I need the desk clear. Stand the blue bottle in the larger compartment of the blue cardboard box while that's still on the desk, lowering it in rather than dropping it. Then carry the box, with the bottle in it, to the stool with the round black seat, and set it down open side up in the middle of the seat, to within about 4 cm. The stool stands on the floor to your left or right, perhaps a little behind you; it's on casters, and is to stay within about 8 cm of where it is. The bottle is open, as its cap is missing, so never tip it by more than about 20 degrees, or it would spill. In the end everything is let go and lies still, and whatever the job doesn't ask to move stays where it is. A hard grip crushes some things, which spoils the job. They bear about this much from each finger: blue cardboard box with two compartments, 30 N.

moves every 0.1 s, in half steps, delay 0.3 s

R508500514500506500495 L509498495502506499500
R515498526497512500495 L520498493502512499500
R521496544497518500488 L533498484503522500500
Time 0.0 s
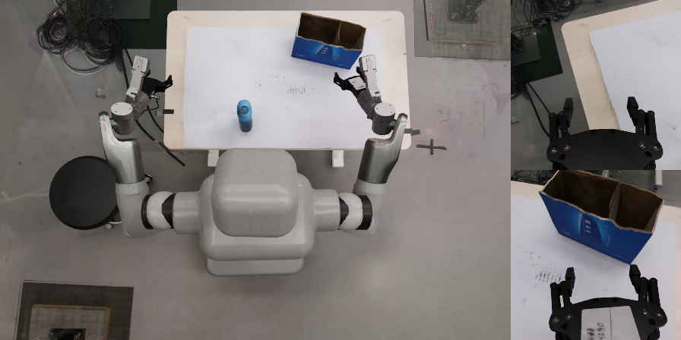C582 R575783374477556580596499528070e582774248 L414786371521559578596501474070e406771245

R527494558499522498491 L547496479504530499500
R528494562498522501486 L553498474503534498500
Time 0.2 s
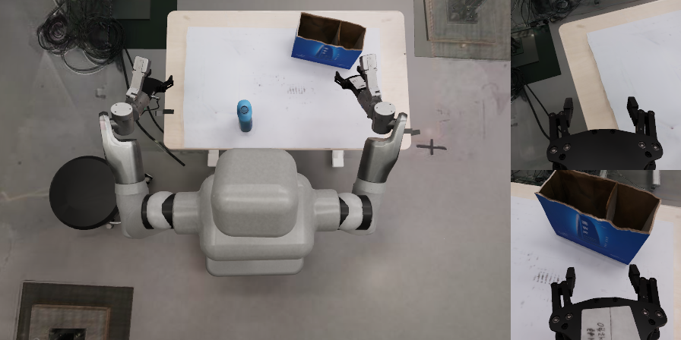C582 R576783375479557580597499525068e581775250 L415786371523559578596501471070e406770244

R528492562498522501491 L556498474503536498500
R528492562498524501486 L556498474503536498500
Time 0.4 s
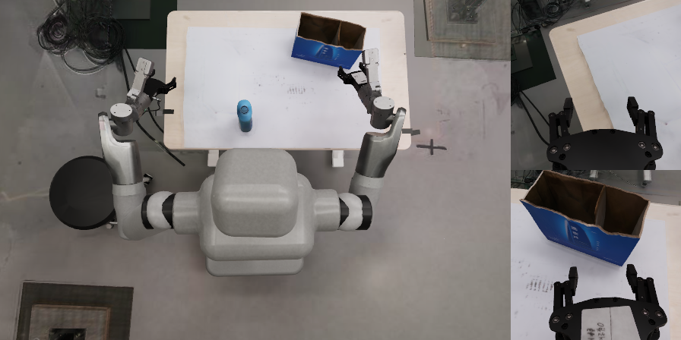C582 R579783380486558580598499518061e579776255 L419785369530557576593501462070e403769243

R525492562497524502490 L555498473503536498500
R525492562497522502486 L555498473505536496500
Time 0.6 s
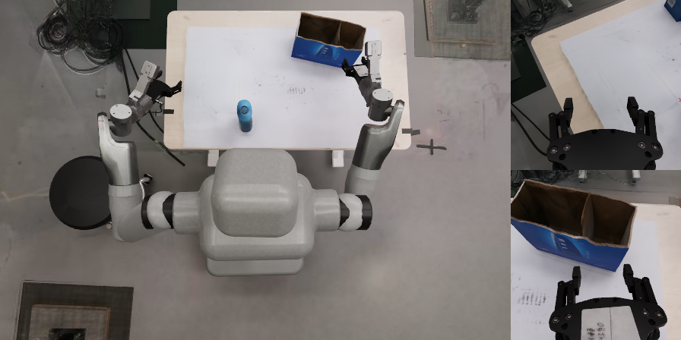C582 R583783386493558581599499510053e576776262 L425784367541555573587501451070e400767242

R526492563498522501490 L556498474505536496500
R525494559498522501487 L559498475502536496500
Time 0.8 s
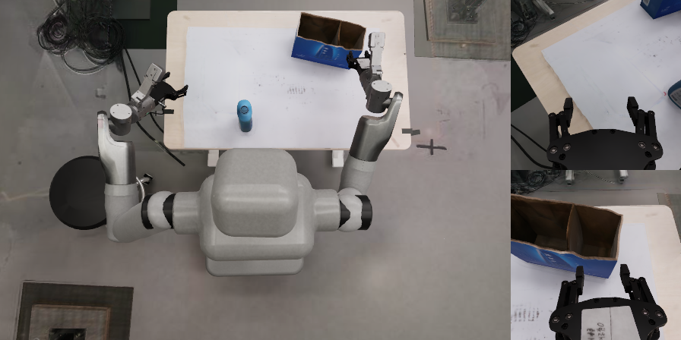C582 R586782392500559580600499501044e573776269 L432783364551554568580501440070e397765242

R523494556497522502491 L557496476502538496500
R513494533498512501495 L557494476504538495500
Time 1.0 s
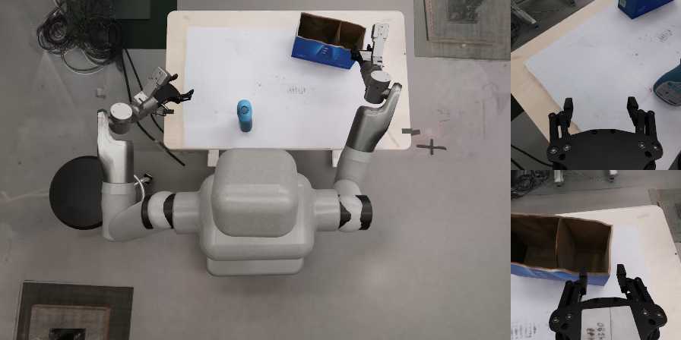C582 R589782398507560580600499493036e569775276 L438783361560551561571501430070e395763243

R500496513 L554494476504536495500
L556494474504536495500e477480538
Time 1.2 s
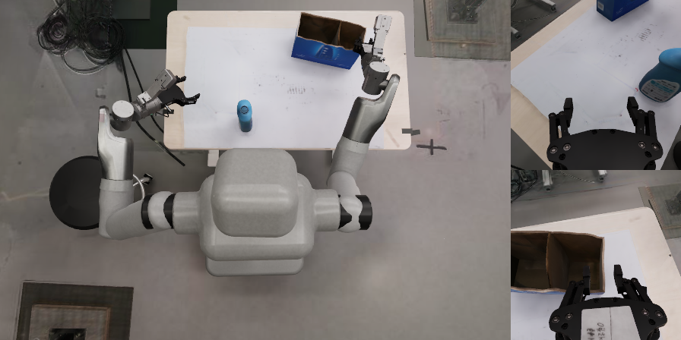C582 R592782403513561578599499484028e566774282 L444783358569550553561500421070e393762245

L557494476504536495500e474474545
L556498474502538496500
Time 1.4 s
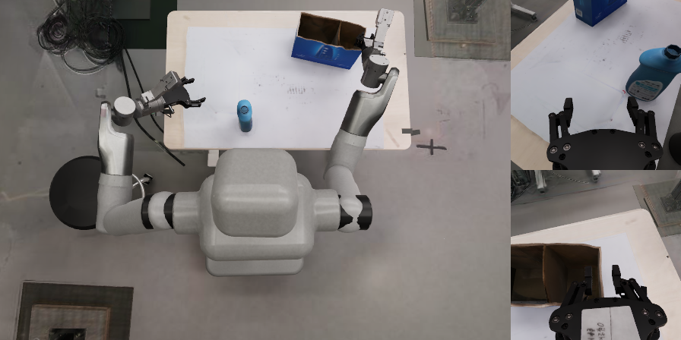C582 R593781406515561577598499481026e564772286 L450782355576548544549500413070e392760248

L556496474501538494500
L557492479501536494500e495486559
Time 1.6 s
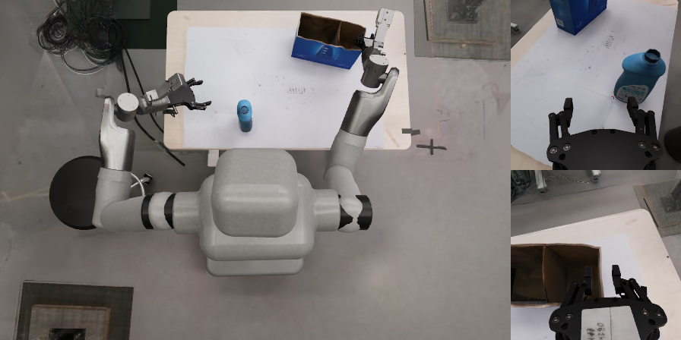C582 R593781406515561578598499481026e564772286 L456781353583545534538501407070e390759252

L555492480501534494500e492482559
L530498487502522499500
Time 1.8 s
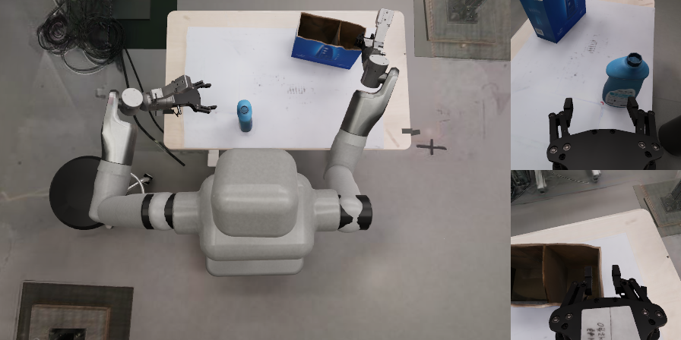C582 R593781406515561577598499481026e564772286 L462781349587543522524501403070e389758257

L525498490502518499500
L530498487500520497500e498486537
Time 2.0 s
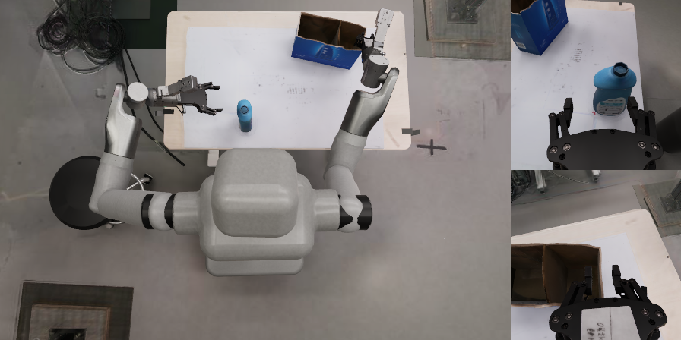C582 R593781406515561577598499481026e564772286 L468780347591541511512500401070e389757263

L531496488499518496500e494480538
L520500493500514500500
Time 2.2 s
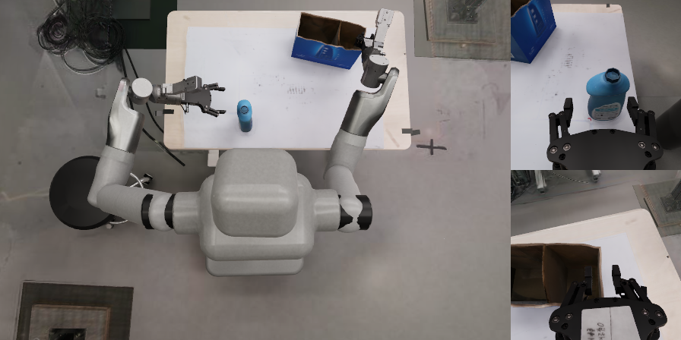C582 R593781406515561577598499481026e564772286 L471780346591540504504501400070e388756267

L511500494500508500500
L510500497500508500500
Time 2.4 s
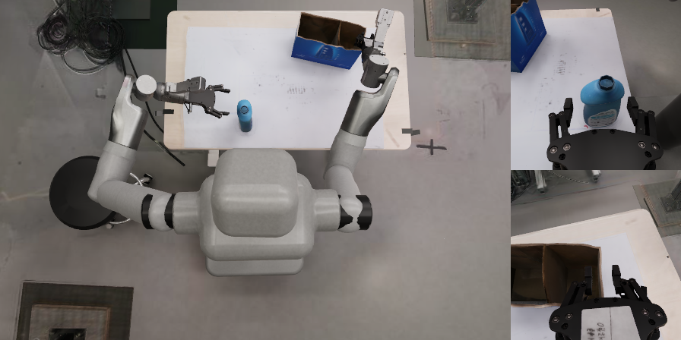C582 R593781406515561577598499481026e564772286 L475779344592539498497501400070e389755270

L511500494499508498500e489476521
L514498495500508497500e484470525
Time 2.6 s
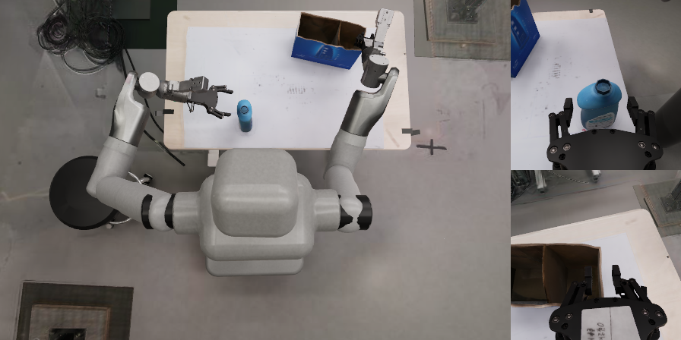C582 R593781406515561577598499481026e564772286 L476779343592539494493501400070e389754273

L506504495500508503500
L510500497500508500500
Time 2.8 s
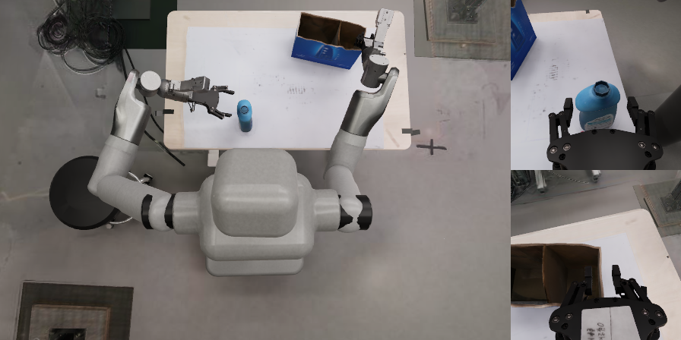C582 R593781406515561577598499481026e564772286 L478779343592538491490500400070e389753274

L512498496500508500500
Re512498499 L508502497e489476516
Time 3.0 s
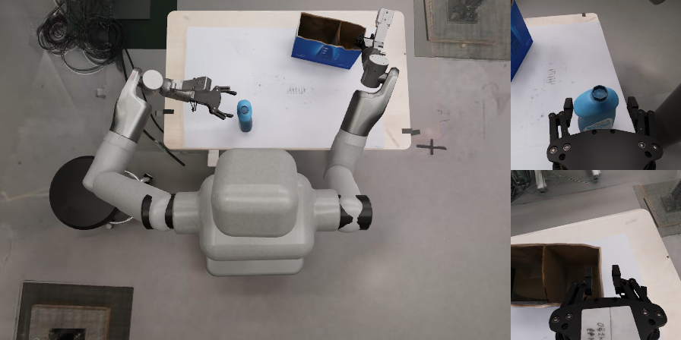C582 R593781406515561577598499481026e564772286 L479778342592537488487500401070e387751276

Re512498499 Le486474511
L494504502
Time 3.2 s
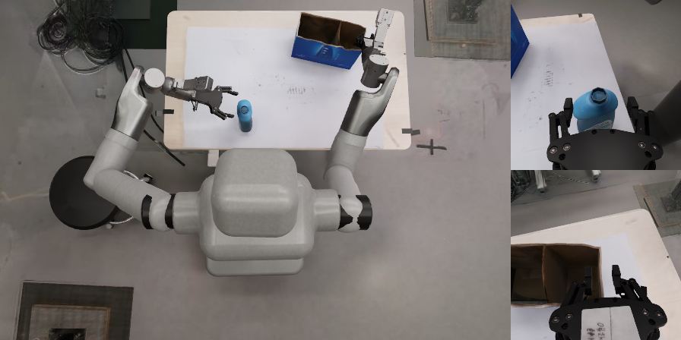C582 R593781406515561577598499481026e564772286 L480778341592537486485500401070e388750278

hold
hold
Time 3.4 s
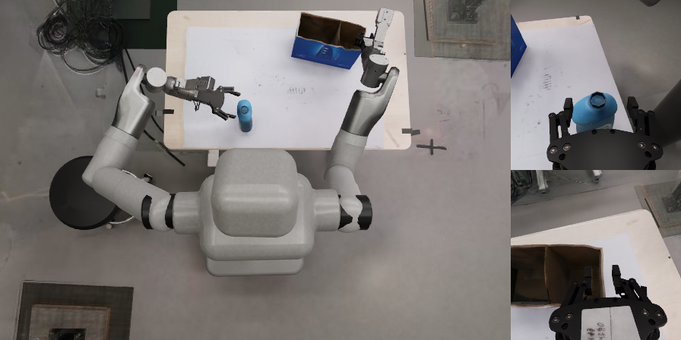C582 R593781406515561578598500482026e565772286 L481778341592537484483500401070e387749279

hold
hold
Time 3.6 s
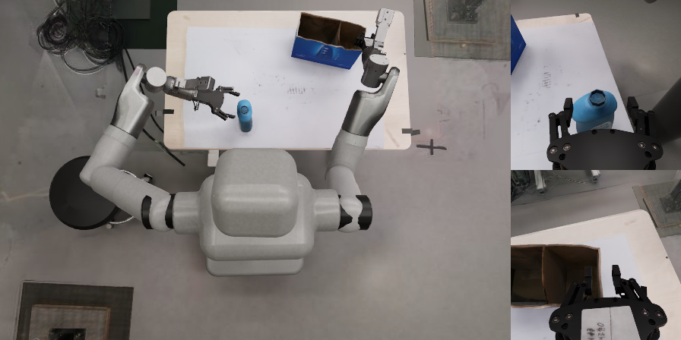C582 R593781406516561578598499481026e565772286 L480778341591538484483500401070e387747280

hold
hold
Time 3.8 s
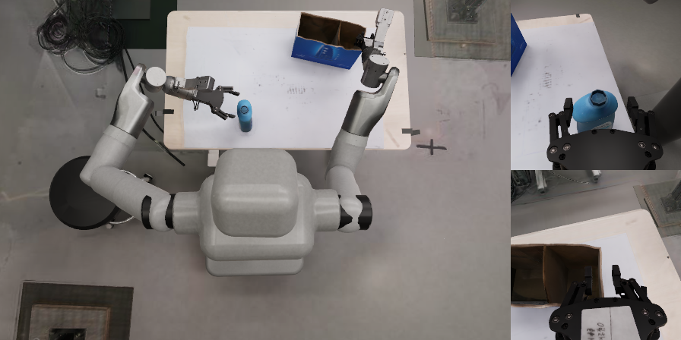C582 R593781406515561578598499481026e565772286 L480778341591537485483500401070e387747280

hold
R501516504 L513510497502500499492
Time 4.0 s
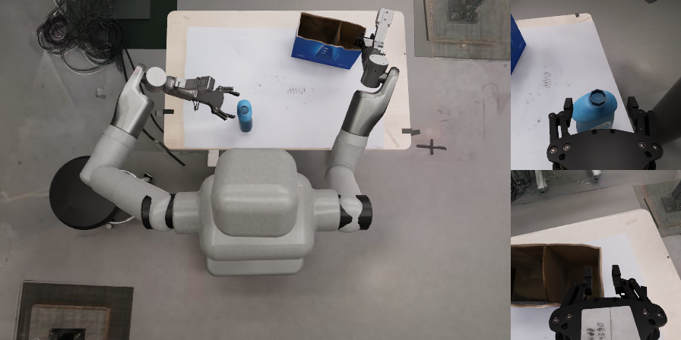C582 R593781406515561578598499481026e565772285 L480778341591538484483500401070e387747280

R500532507 L525520496502500499492
R500546507 L532528493499500498484
R498548507 L534528494497500500488e505498514
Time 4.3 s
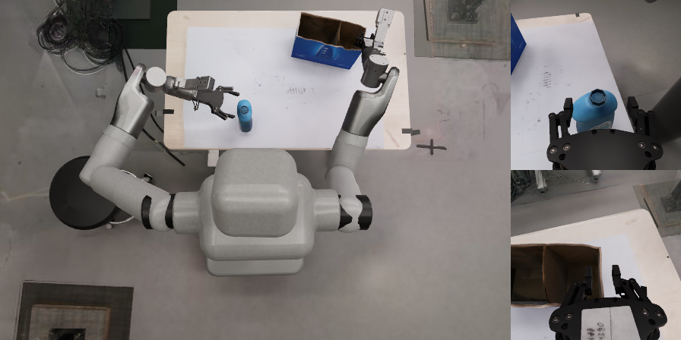C582 R593781406515561578598499481026e565772285 L481779341591538485483501401069e387748280

R499538506 L528524494498502501487e499490516
R498528504 L518516494501502502493
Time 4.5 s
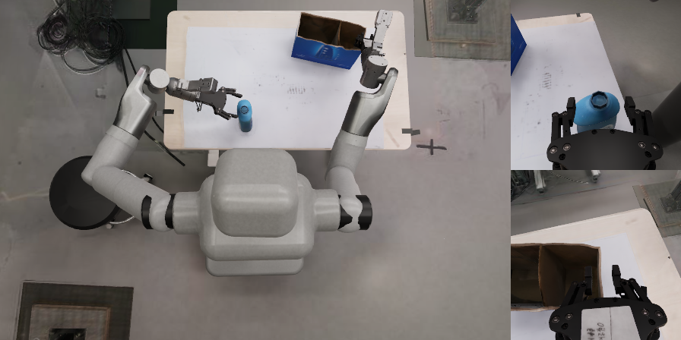C582 R593785407515561578598499481026e565773285 L483781341592537485484501401061e388748280

R500514503500502503492 L509506498500500500484
R498506501498502501492 L505502496500500500484
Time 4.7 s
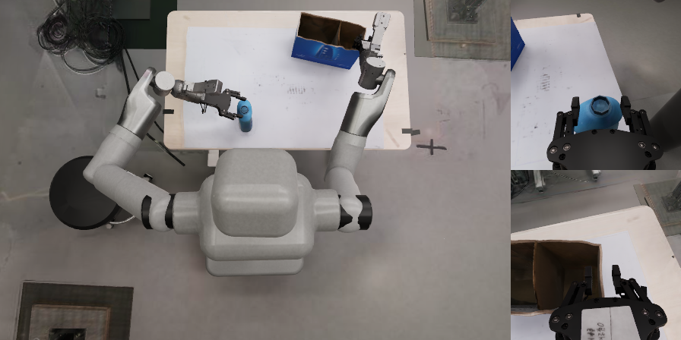C582 R593789408515561578598499481026e565773284 L487784341592537485484500401052e388749281

R498500501500500500486 L503502498500500500484
R497496502503500500488 L502502499500502500484
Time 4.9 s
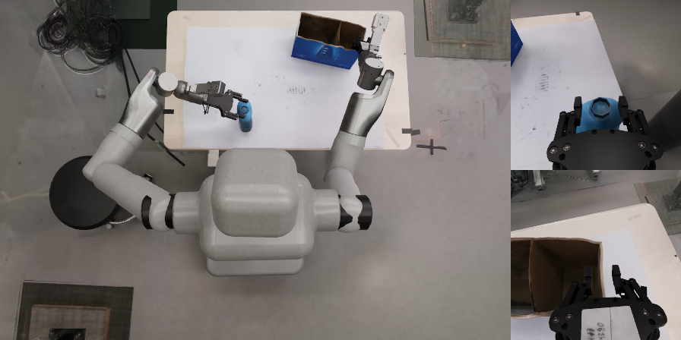C582 R593791408515561577598499481024e564773284 L488785341592537485484501401045e388748282

R498498501501500502491 L502502499500502500484
L502500499500500500484
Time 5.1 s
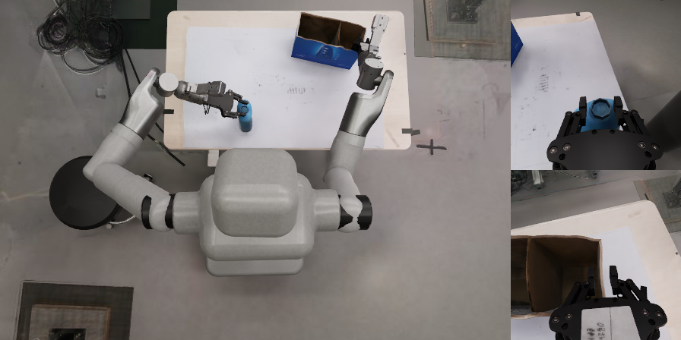C582 R594792408516562577598499481017e564773284 L488785340592537485484501401033e389748282

L500500497500500500492
R500496503 L499500498500500500492
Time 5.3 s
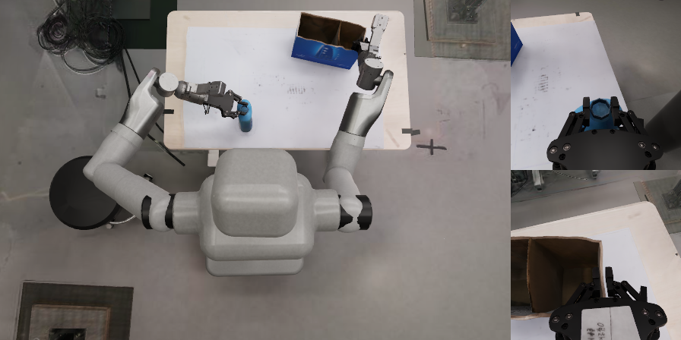C582 R593792408516562577598499481006e564773284 L488785340592537485483501401026e389748282

R500496503 L500500500500500500492
R486496498500498500496 L502484509500494500490
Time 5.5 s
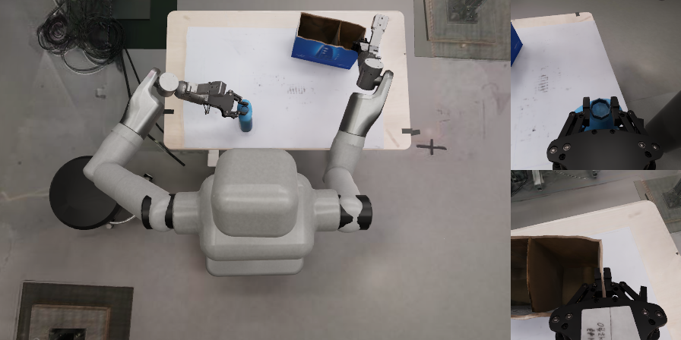C582 R593792408515562577598500481004e564773284 L488785340592537485483501401026e389748282

R472494494 L505468516500488500490
R458496492502496499500 L507446525502480499490
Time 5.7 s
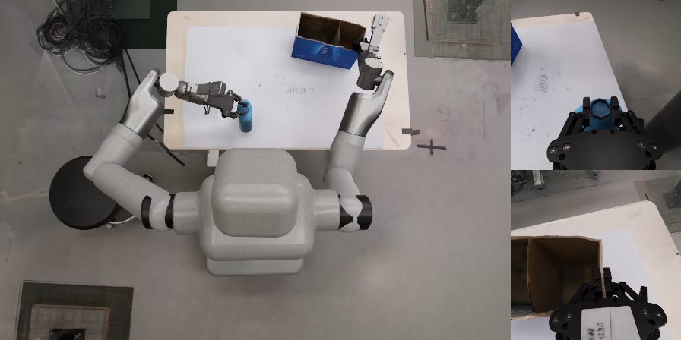C582 R593792408515562577598500481004e564773284 L488785340592537485483501401026e389748282

R451500489502496499497 L509434528500476500490e477474490
R459502489500496500497 L508442524500480500490e482478493
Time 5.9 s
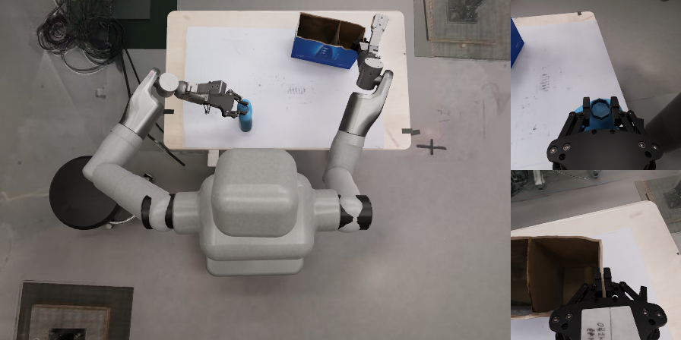C582 R592792408515562577598500481003e563773284 L489783341592538487486500401026e388748282

R457500490500496500497e499506486 L508440524503482500490
R457498490499496498497e501506484 L509434528502478499490
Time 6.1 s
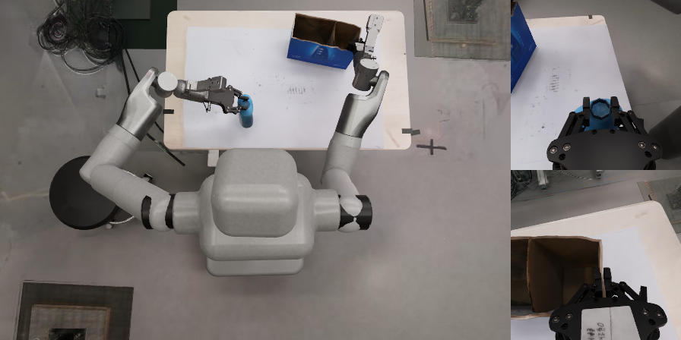C582 R588791407514561578598500482003e561774283 L489778344593537495495500400026e386746281

R454500490499494498498 L509430531503476498490
R451498489502494499497 L510432533502476499490
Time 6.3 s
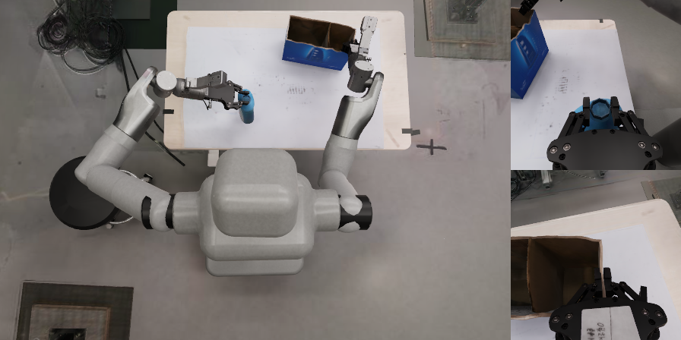C582 R583791406513561578599500484003e560775282 L490773347592538502502499400026e385744280

R446502486500494500498 L512432531502474499490
R452502487 L512436529502478499490
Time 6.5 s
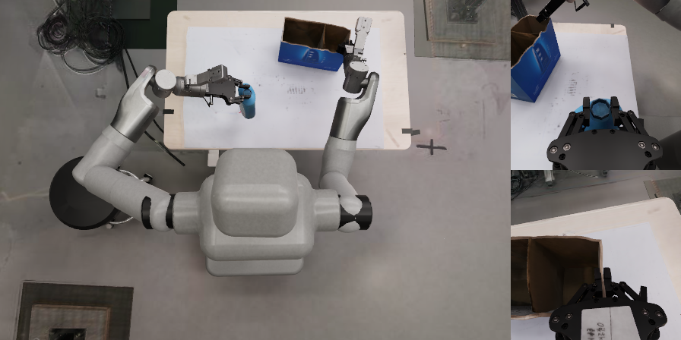C582 R579791405512562578599500485003e560776280 L491766350592538510511500401026e384743279

R450500488500496500497 L512438529502478499490
R442500487500494500497e493506485 L514436537502472499490
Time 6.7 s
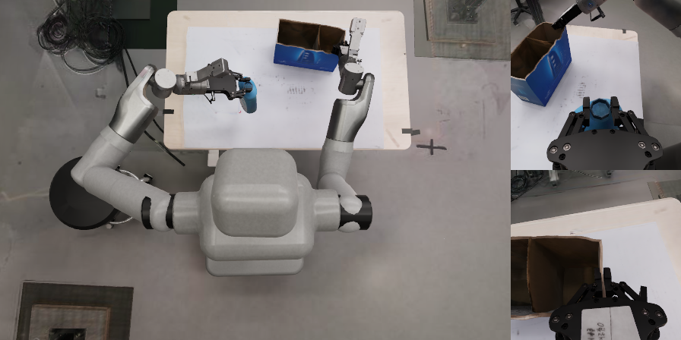C582 R574791404510562578599500487003e558776279 L492760354591538519521499402026e383742279

R454500490e503504488 L512448526503480498490
R453500488500494497498 L515450529504478499490
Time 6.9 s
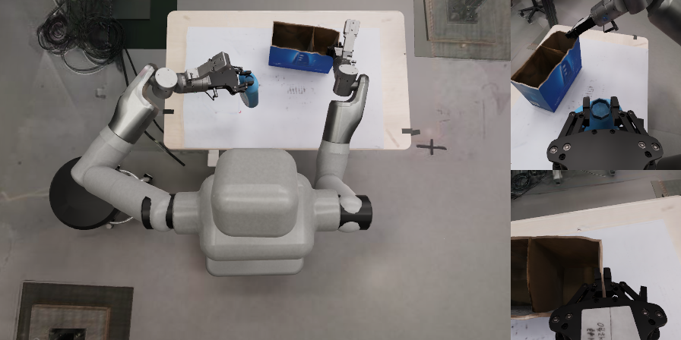C582 R569791403509562578599500489003e556777278 L492755357589538527529499404026e383742280

R442498484500492497497 L514448545502470499490e542534531
R425500482500492500497 L521444544503468498490e555542538
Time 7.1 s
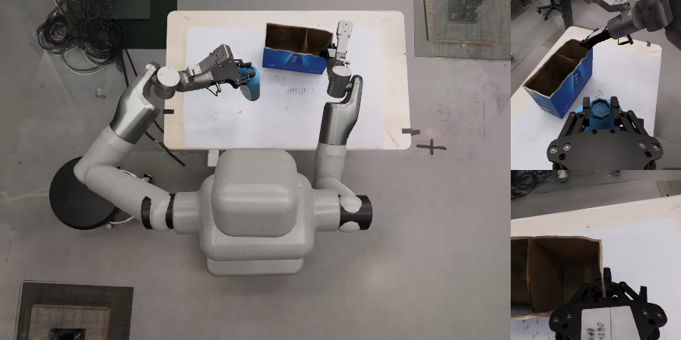C582 R563791402507562578600501491003e555777277 L493749361586538535538500408026e385743282

R427500483500494500498 L521454544500466497490
R432500484500494500497e490504487 L523472543500468497490
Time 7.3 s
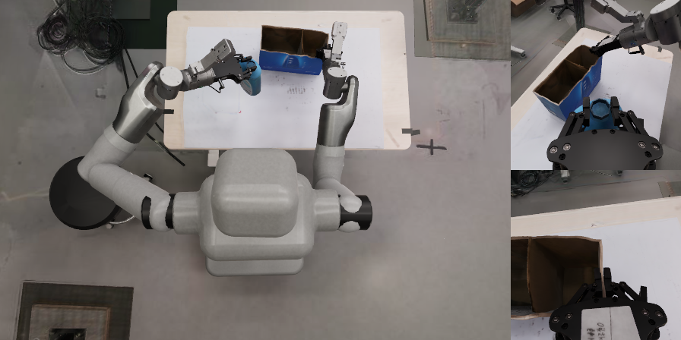C582 R559791401506562578600500493003e554778275 L494746365581539544547500412026e387745284

R438500485500492500497e501502489 L524478547502470496490
R456502489502494499497 L524490547500470497490e564524534
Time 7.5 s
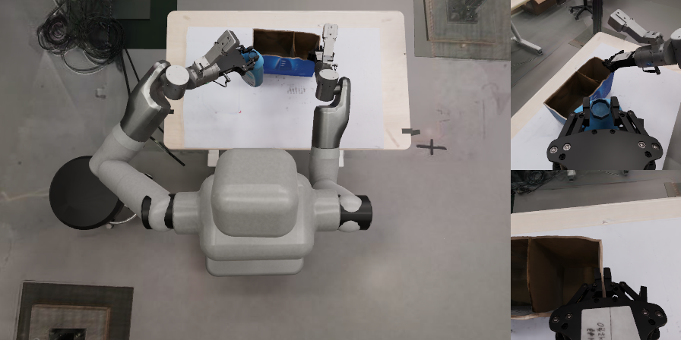C582 R552791399504562579600499495003e552778274 L495741371574539554559501419026e393750287

R467504493 L522494549500468497490e562516535
R481504495500498500518 L522496549500468500490
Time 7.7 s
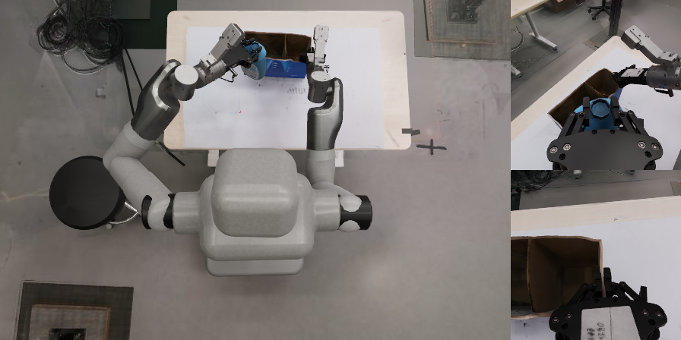C582 R545791398502562578600500497003e550778273 L497739376567538563568501427026e400754291

R493502498500498500518e525500503 L525496546499468498490
R500500500500500500514e534500504 L525496546500468497490
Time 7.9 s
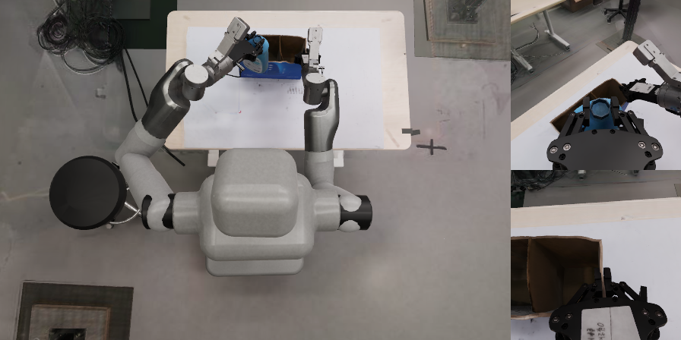C582 R541791397501562579600500499003e550779272 L498739382559538571577501436026e407757294

R506498501 L524498547500470497490e563494532
L518500527499482498490e522482529
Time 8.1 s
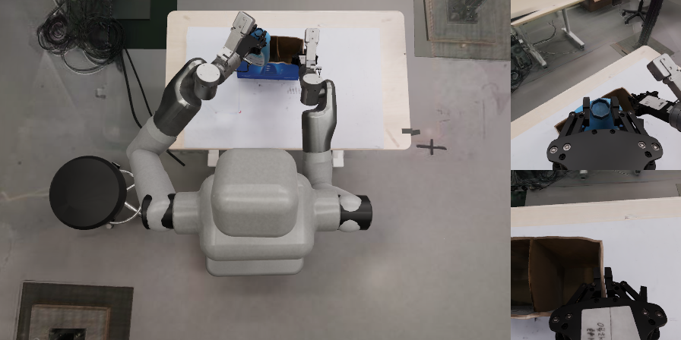C582 R539792396500562579600501500012e550779272 L499738387549538578584501447026e415759297

R502484499503500498500 L511496524501486502490
R499470496504500499500e524498502 L508496529500482500490
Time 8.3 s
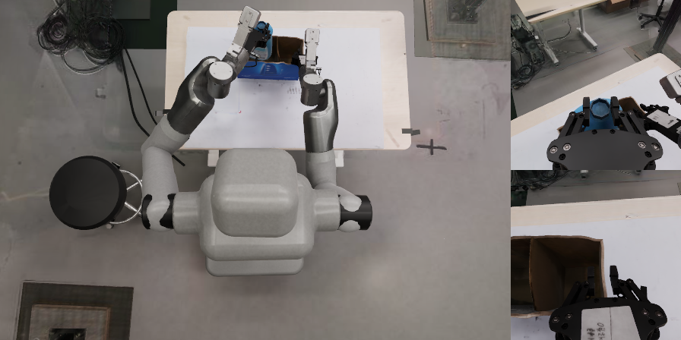C582 R539792396500562579600501500020e553779272 L501738392539537584590501457026e423760300

R500474497e530498502 L511498521500486500490
R504478499506500498500 L509496508e498484514
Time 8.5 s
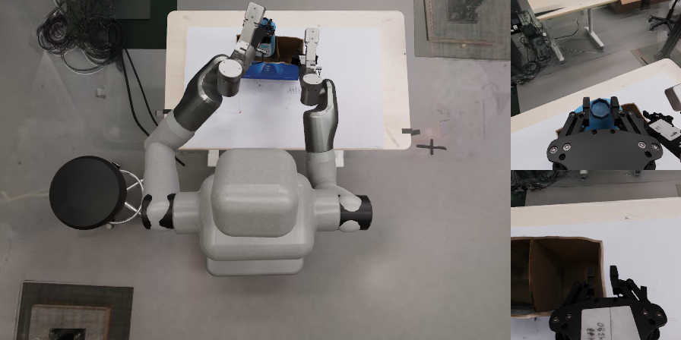C582 R539791396500561579600500500020e553779272 L502738395534538586593500463026e426759303

R502478499 Le481482512
R501482494 L497496502
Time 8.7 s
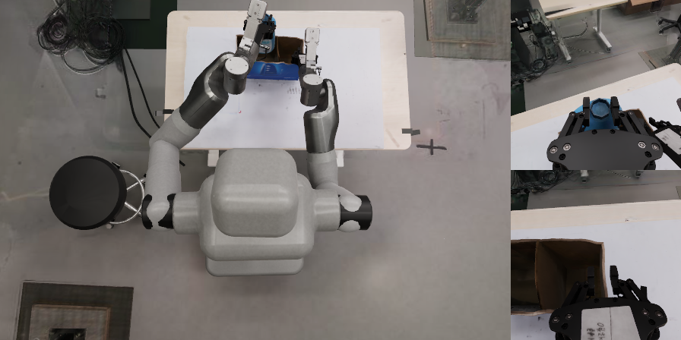C582 R539788396500560580600500500020e555779272 L503738398529538588595501469026e429758304

R500486497503500500500e525498503
R499484498e531496504
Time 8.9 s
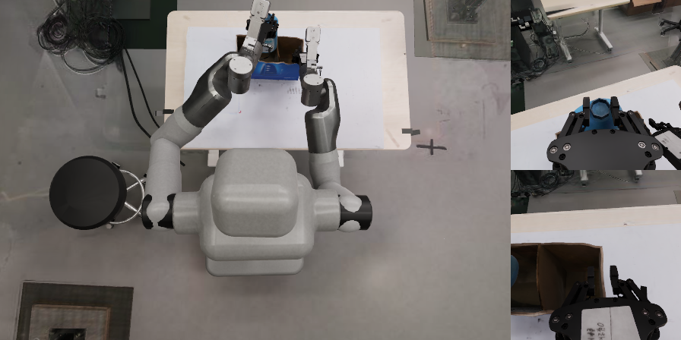C582 R539786396500559581600500500020e556778272 L504738398528538588595500470026e430757305

R504484499503500498500 Le486490505
R502484499 Le485488507
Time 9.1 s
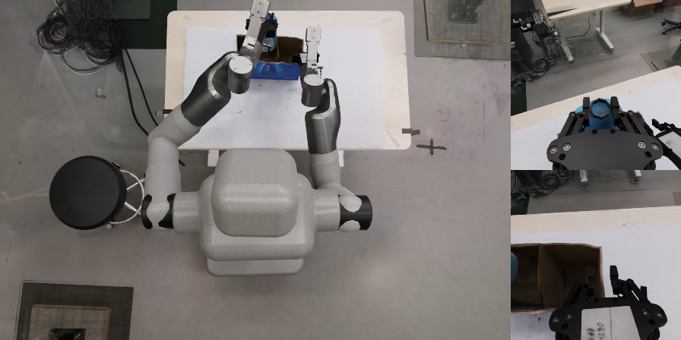C582 R539785395500558581600500500020e557778272 L504738398527537589595501470026e429756306

R500486497502500499500
R502492499e520496503
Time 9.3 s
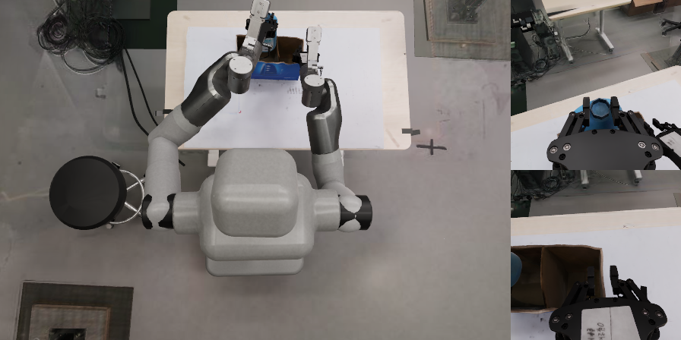C582 R539783395500557582600500500020e559778273 L504738398528538589595501470026e428756306

R500496500e520496503
hold
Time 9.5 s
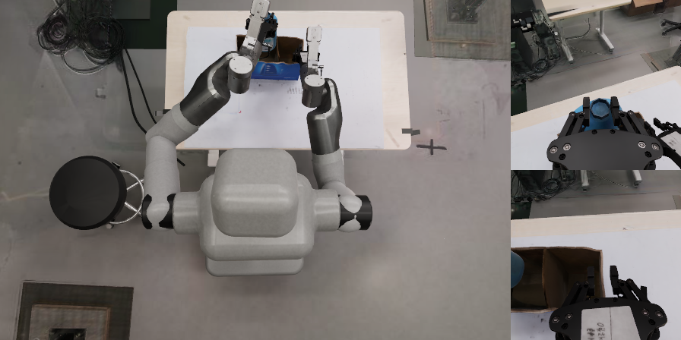C582 R539782395500557582600500500020e560778273 L503738399527537589595501470026e427755307

hold
hold
